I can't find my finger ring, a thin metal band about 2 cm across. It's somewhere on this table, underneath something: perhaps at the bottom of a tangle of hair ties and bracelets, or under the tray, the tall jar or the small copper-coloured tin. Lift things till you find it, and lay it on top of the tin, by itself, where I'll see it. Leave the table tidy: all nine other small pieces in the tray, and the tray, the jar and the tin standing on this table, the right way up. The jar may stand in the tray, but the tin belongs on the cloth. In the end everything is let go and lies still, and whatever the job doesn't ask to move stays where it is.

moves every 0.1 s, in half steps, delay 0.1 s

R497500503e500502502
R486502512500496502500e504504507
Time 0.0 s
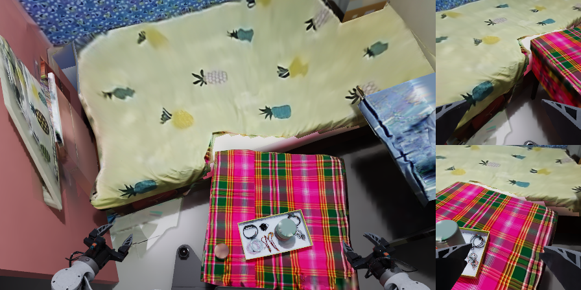C564 R615774296474558577594498534079e582753189 L410777304533559574591502458079e433750191

R470504526501490504500e508510516
R455506540501486506500e515514525
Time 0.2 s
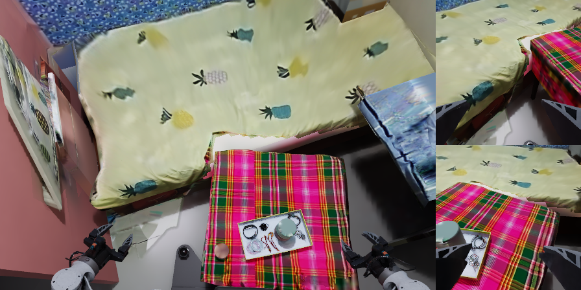C564 R612775298471558576593499536079e583754190 L410777304533559574591502458079e433750191

R440504550501482506500e517516533
R426504558501478506500e521518542
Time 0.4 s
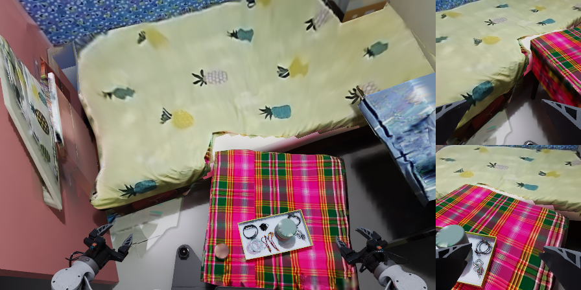C564 R606776303465557575591501542079e585755193 L410777304533559574591502458079e433750191

R410502562501472506500e525520549
R401500564501468504500e527520557
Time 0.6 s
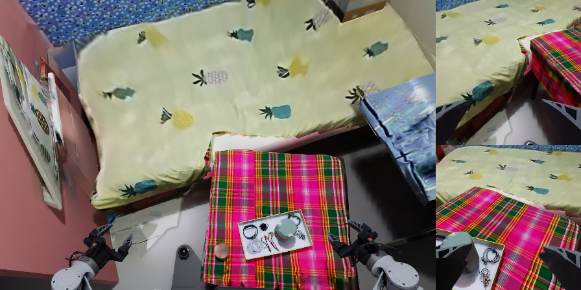C564 R598776309457556571587503550079e587757198 L410777304533559574591502458079e433750191

R392498562501466504500e528518563
R385496558500464502500e530516569
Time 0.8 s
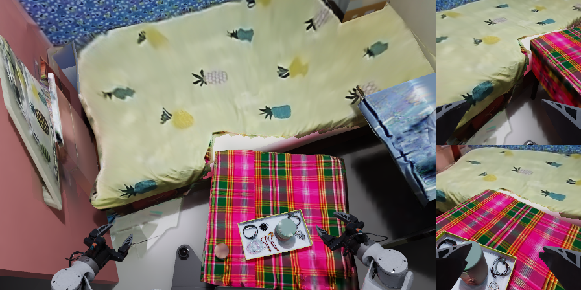C564 R587777315449555566580504559079e590759204 L410777304533559574591502458079e433750191

R381496553500462498500e533512572
R379494545499460494500e534506578
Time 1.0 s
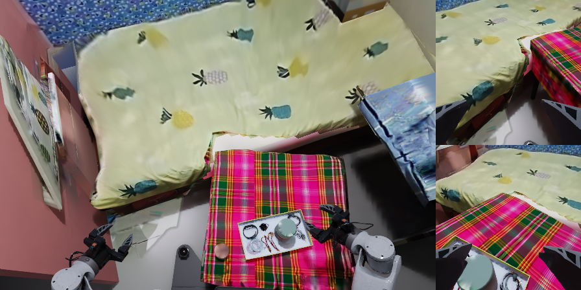C564 R575777320441556558572504569079e593760211 L410777304533559574591502458079e433750191

R380498532497460488500e535502580
R386502523496460484500e535496580
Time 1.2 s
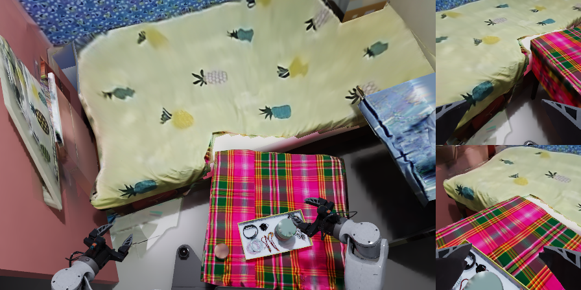C564 R563777324436559549562502578079e596761218 L410777304533559574591502458079e433750191

R396506512496460483500e535488582
R410512504495460479500e535482580
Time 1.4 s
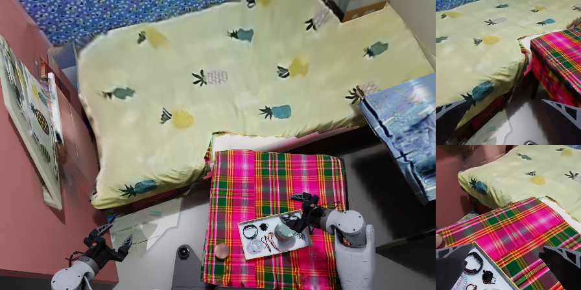C564 R555778325434563541553501585079e599760224 L410777304533559574591502458079e433750191

R426522494496462474500e534476576
R442528490495466470500e533472572
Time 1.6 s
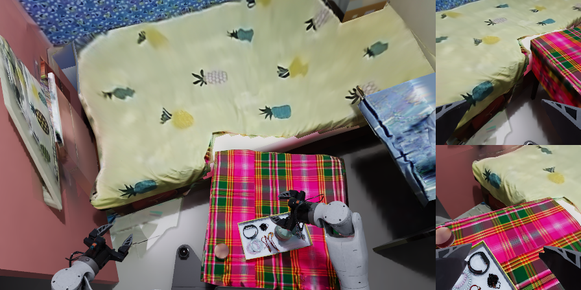C564 R545780325435570528538498592079e603757234 L410777304533559574591502458079e433750191

R461534483494470467500e532466568
R479536481493472465500e530462562
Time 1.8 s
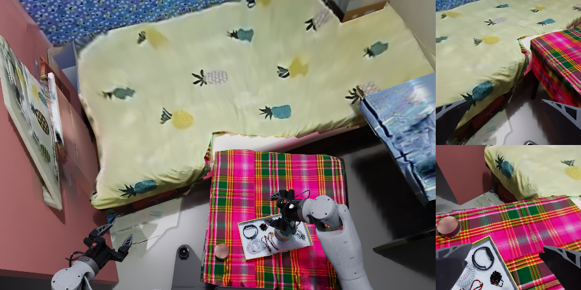C564 R540784323441578520528497596079e606754241 L410777304533559574591502458079e433750191

R497540480493476465500e531458556
R514542482495480464500e529456548
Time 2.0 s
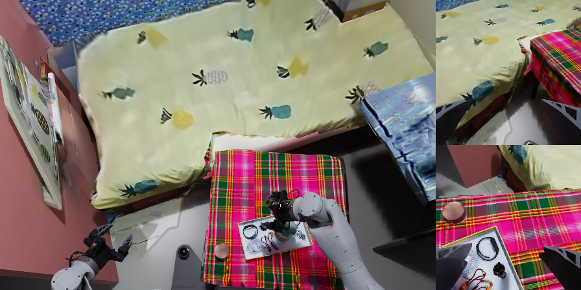C564 R540788320450586513519497598079e609750246 L410777304533559574591502458079e433750191

R529544482495484464500e527456543
R539542482493486465500e526456537
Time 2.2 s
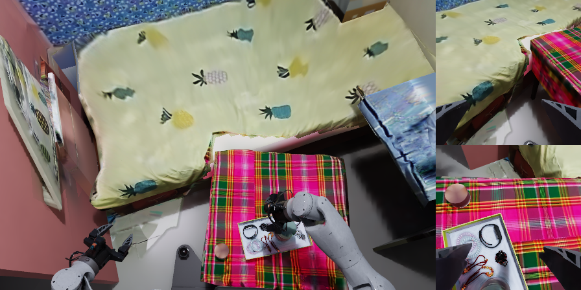C564 R542793318460591509513496599079e612746250 L410777304533559574591502458079e433750191

R549538483495488464500e523456533
R557532488496492466500e521458526
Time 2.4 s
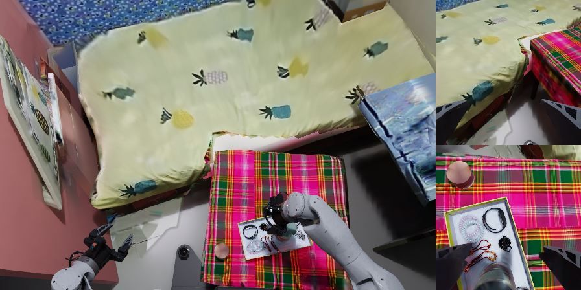C564 R547797317472596505508497600079e614742254 L410777304533559574591502458079e433750191

R559528487495494470500e519460520
R559524489495496472500e518464516
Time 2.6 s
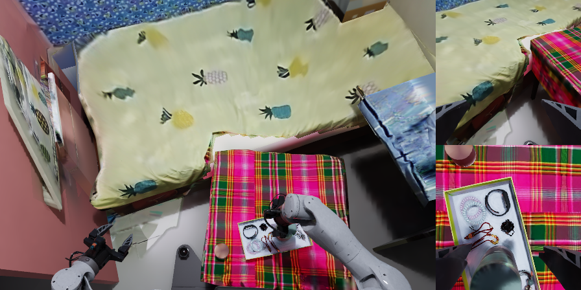C564 R551799315480598503506498600079e615739255 L410777304533559574591502458079e433750191

R557520490498498476500e515468511
R549514492499498480500e514472507
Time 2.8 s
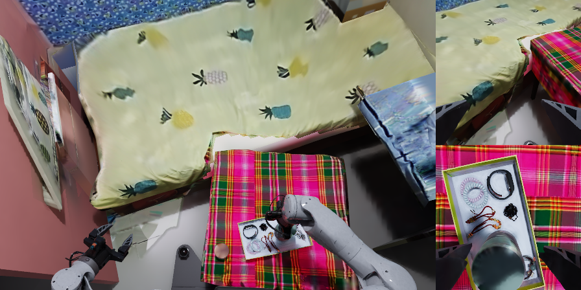C564 R558802314491600501505499600079e617735257 L410777304533559574591502458079e433750191

R542510494498500484500e510478506
R530506497497500488500e505484505
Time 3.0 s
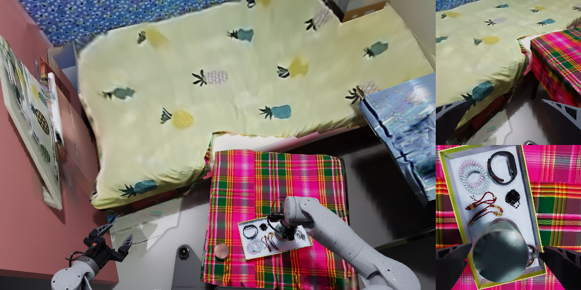C564 R562804313497600501504499600079e618733258 L410777304533559574591502458079e433750191

R520504499498500492500e505490503
R510500499e502496500
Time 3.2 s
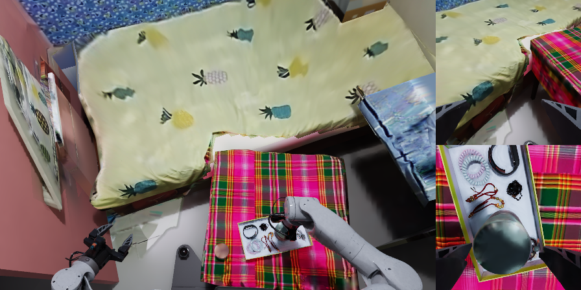C564 R564804313500600500504500600079e619732258 L410777304533559574591502458079e433750191

R504500499
hold
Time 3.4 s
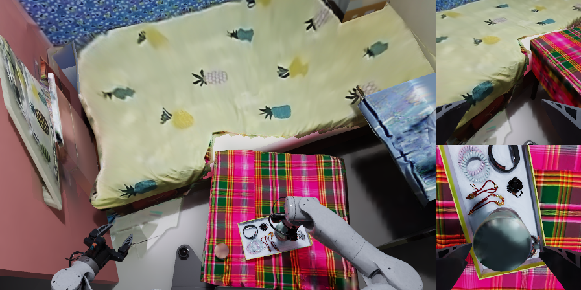C564 R565804313500600500504500600079e619732258 L410777304533559574591502458079e433750191

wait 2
R501510498
R501522496
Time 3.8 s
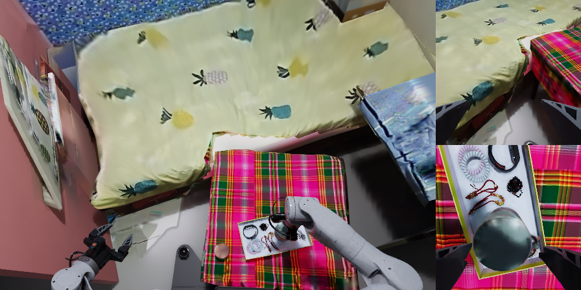C564 R565805313500600500504500600079e619732258 L410777304533559574591502458079e433750191

R501528496
R499528494e502496501
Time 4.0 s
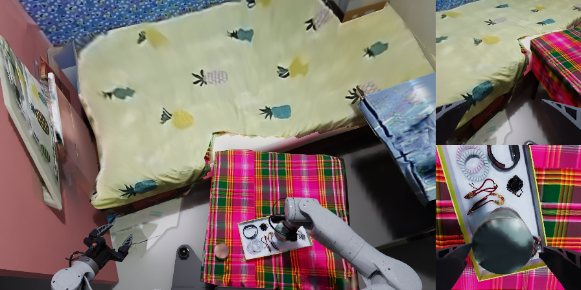C564 R565807313500600500504500600079e618732258 L410777304533559574591502458079e433750191

R499528494e503492503
R504524499
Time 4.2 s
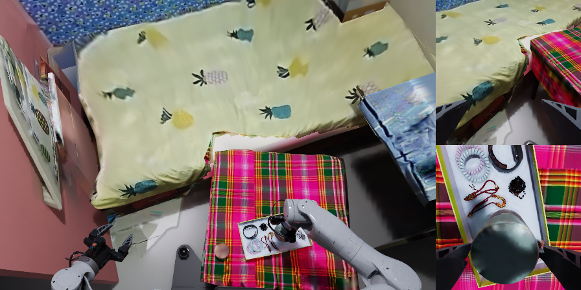C564 R564810312500600500504500600079e618732258 L410777304533559574591502458079e433750191

R504524501
R500524500
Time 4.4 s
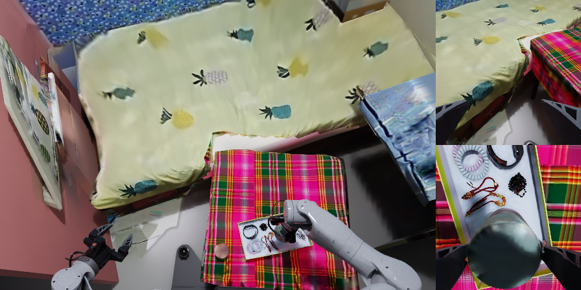C564 R565812312500600500504500600079e618733258 L410777304533559574591502458079e433750191

R500518498
R500510498
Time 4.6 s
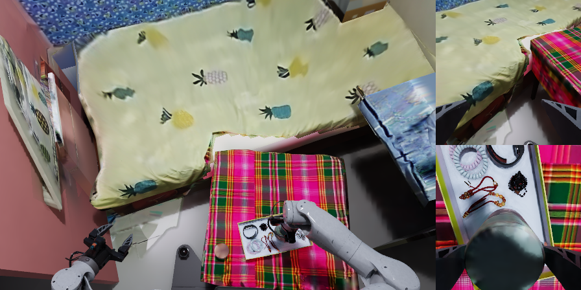C564 R565814312500600500505500600079e618733258 L410777304533559574591502458079e433750191

R500506498
hold
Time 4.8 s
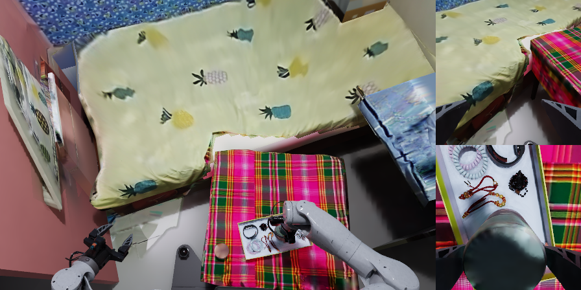C564 R565814312500600500505500600079e618734258 L410777304533559574591502458079e433750191

R498502500500500500460e503492503
R498500500500500500460e503492503
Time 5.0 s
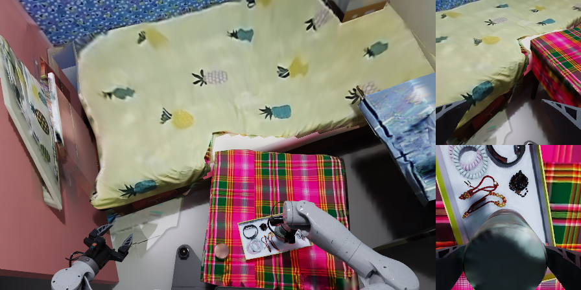C564 R565815312500600500505500600077e618733258 L410777304533559574591502458079e433750191

R502500501500500500460
R500500500500500500460
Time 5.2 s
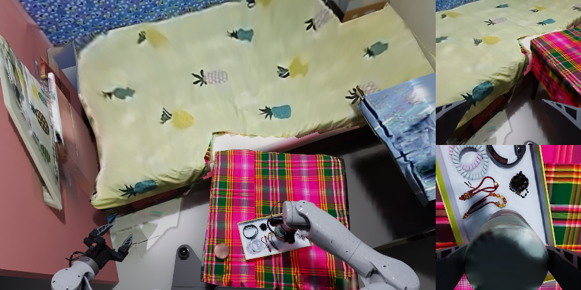C564 R565815312500600500504500600075e618733258 L410777304533559574591502458079e433750191

R500500500500500500460
R500490500
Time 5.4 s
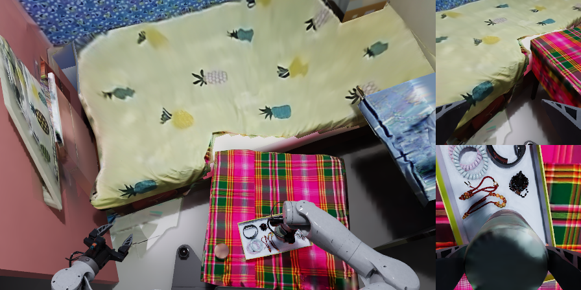C564 R565815312500600500504500600075e618733258 L410777304533559574591502458079e433750191

R500480500
R507446502
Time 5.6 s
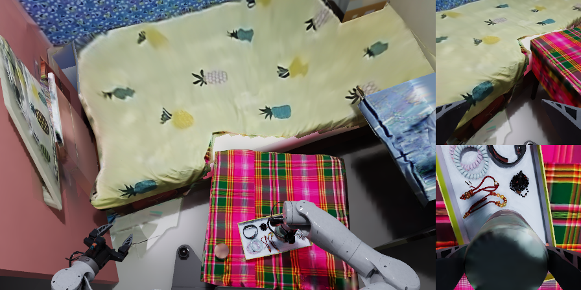C564 R565813312500600500504500600075e619732258 L410777304533559574591502458079e433750191

R513420503
R536410512
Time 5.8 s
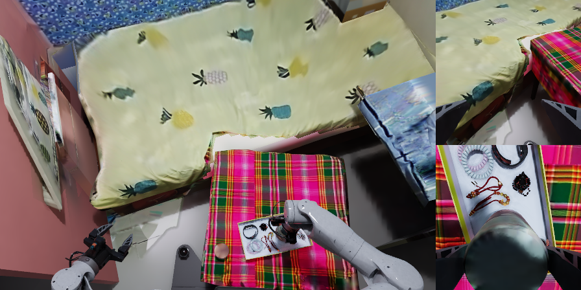C564 R566806311500600499504501600075e620728258 L410777304533559574591502458079e433750191

R557414512e536430479
R559430512e531434478
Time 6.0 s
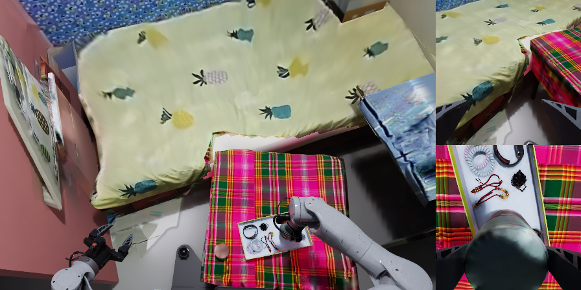C564 R570800311500600499504501600075e623724257 L410777304533559574591502458079e433750191

R549444512
R524470504
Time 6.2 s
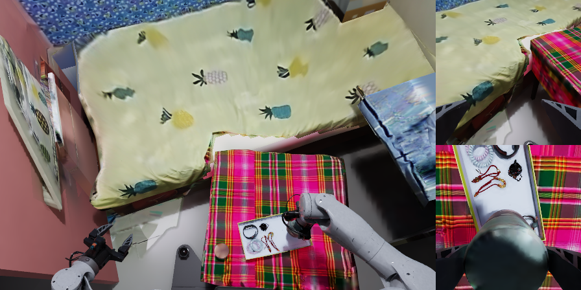C564 R576792312500600499504501600075e626718254 L410777304533559574591502458079e433750191

R507488504
hold
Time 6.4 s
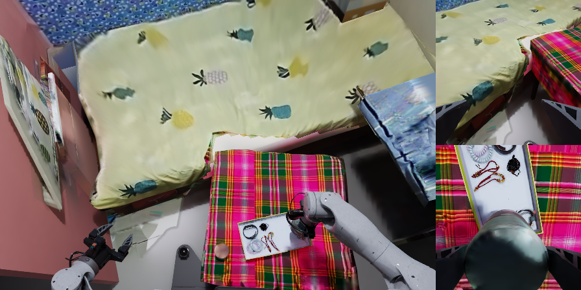C564 R577791313501600500505500600075e626717254 L410777304533559574591502458079e433750191

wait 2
R512506505500504502490e500502494
R550528518500516502490e504510483
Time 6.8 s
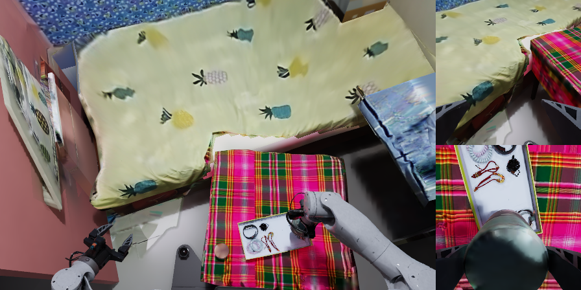C564 R578791313500600500505500600075e626717253 L410777304533559574591502458079e433750191

R601558526499530502490e506516467
R645576517498538500490e506518457
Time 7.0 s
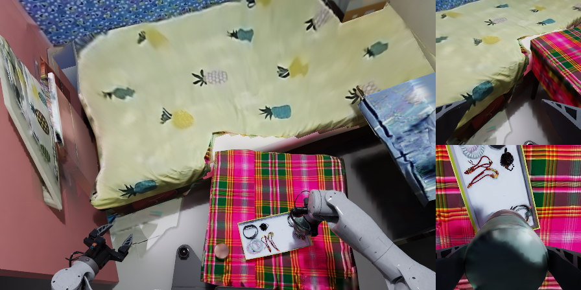C564 R586796317498600501514499599075e627718250 L410777304533559574591502458079e433750191

R665580502498542499490e507514453
R655568484497538497490e506508459
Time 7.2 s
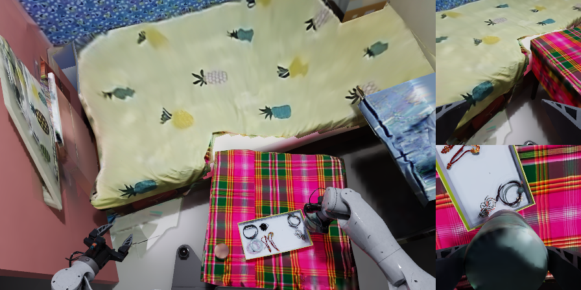C564 R603804318499600501528499596075e627720246 L410777304533559574591502458079e433750191

R608546479497526497490e503504472
R546520486498512499490e501502487
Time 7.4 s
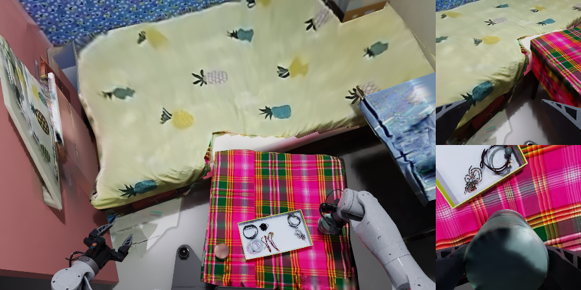C564 R615809316500600500537500593075e628720244 L410777304533559574591502458079e433750191

R509506496
hold
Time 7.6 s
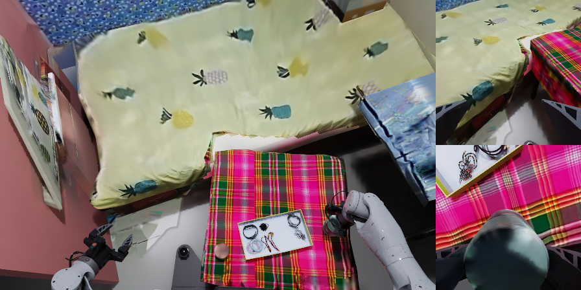C564 R616809316500600500538500592075e628721243 L410777304533559574591502458079e433750191

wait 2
R500510500
R500518500
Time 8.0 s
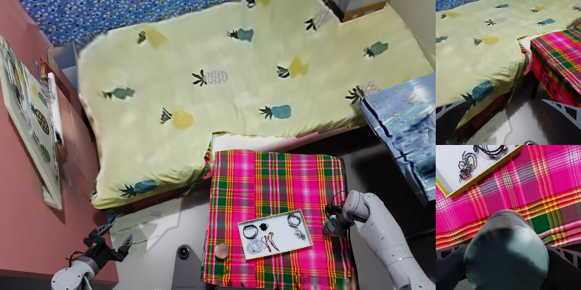C564 R616810316500600500539500592075e628721243 L410777304533559574591502458079e433750191

R500522498
R500524498
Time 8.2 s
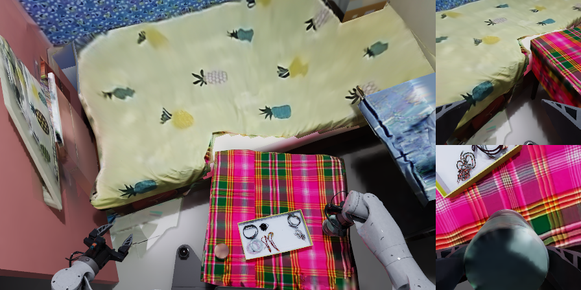C564 R616812316500600500539500592075e627722243 L410777304533559574591502458079e433750191

R501524498
R500522498
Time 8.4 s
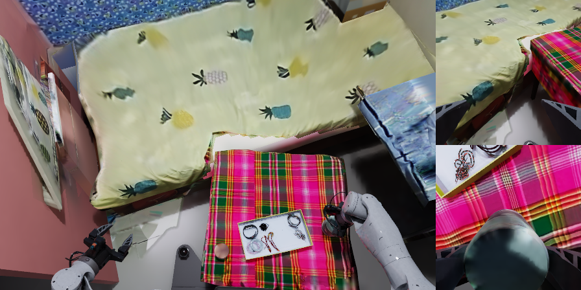C564 R616814316500600500539500592075e627723243 L410777304533559574591502458079e433750191

R502516500
R500510500
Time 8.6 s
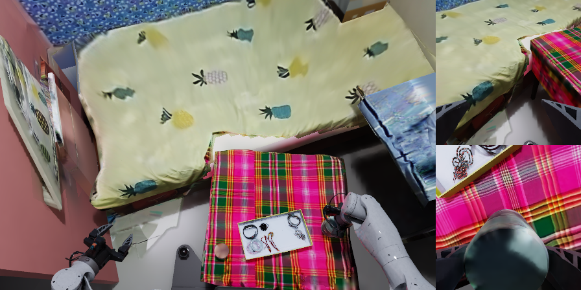C564 R616816316500600500539500592075e627724244 L410777304533559574591502458079e433750191

R502504500
hold
